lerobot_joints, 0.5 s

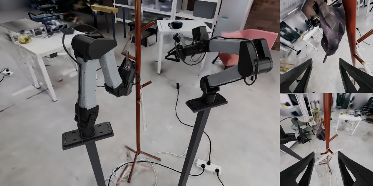R joints -1 45 27 -16 -46 -25, 247 -194 1198, 60 71 -38, 76 -65 -1, 60. L joints -59 103 23 50 -48 8, 284 79 1063, 93 -12 -34, -28 -83 -49, 67. Camera -548 276 1620, 75 -28 -60, -35 -94 0
{"right_j1.pos": -1.3, "right_j2.pos": 44.6, "right_j3.pos": 27.5, "right_j4.pos": -15.9, "right_j5.pos": -46.1, "right_j6.pos": -24.7, "right_grip.pos": 61, "left_j1.pos": -58.6, "left_j2.pos": 103.4, "left_j3.pos": 23.3, "left_j4.pos": 49.9, "left_j5.pos": -47.6, "left_j6.pos": 7.9, "left_grip.pos": 69}

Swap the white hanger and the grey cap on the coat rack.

{"done": true}
